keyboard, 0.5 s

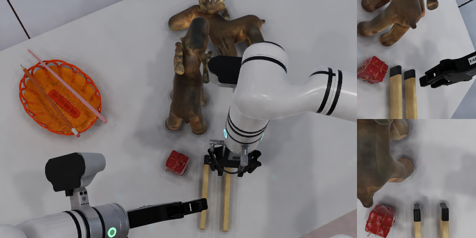R 93 930 220, -2 99 -14, 100 2 -6, 29. L 14 858 144, 72 64 26, 67 -74 -5, 51. Camera 1002, 0 95 32, 100 0 0

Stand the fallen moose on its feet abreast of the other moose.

R> d18 r26 w50 i7 q2 j4 z14 L> a1 r31 w20 i1 e3 j10 z11
